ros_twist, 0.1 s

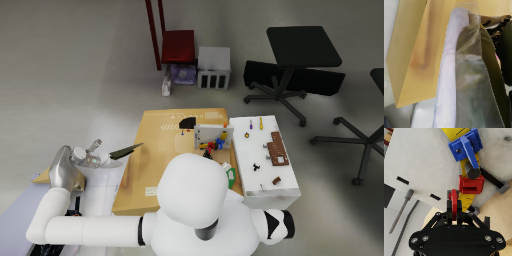R 479 -66 70, 100 -8 -1, -5 -56 -83, 6. L 384 417 113, 19 -48 -86, 19 -84 51, 70. Camera -160 33 1250, 56 -1 -83, -4 -100 -1

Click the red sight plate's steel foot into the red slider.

right_twist: {linear: {x: 0.026, y: -0.013, z: 0.005}, angular: {x: 0.00, y: 0.00, z: 0.00}}
right_gripper: {position: 0.000}
left_twist: {linear: {x: 0.000, y: 0.000, z: 0.000}, angular: {x: 0.00, y: 0.00, z: 0.00}}
left_gripper: {position: 0.070}
